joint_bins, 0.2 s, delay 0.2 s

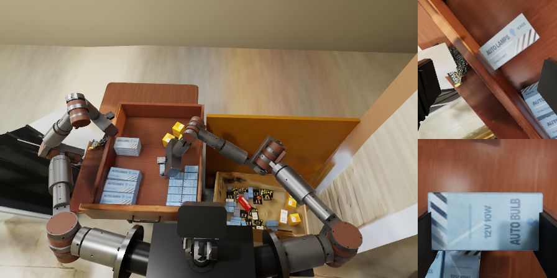R joints -13 108 39 -50 62 87 -25, 366 186 77, -3 44 -90, 100 9 1, 58. L joints -157 -52 121 -118 -71 131 -28, 479 423 226, 30 -1 -95, -62 -76 -18, 72. Camera -147 -5 1121, 54 0 -84, 2 -100 2

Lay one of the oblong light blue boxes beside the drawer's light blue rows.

129 130 128 134 128 128 128 200 128 128 128 128 128 128 128 252
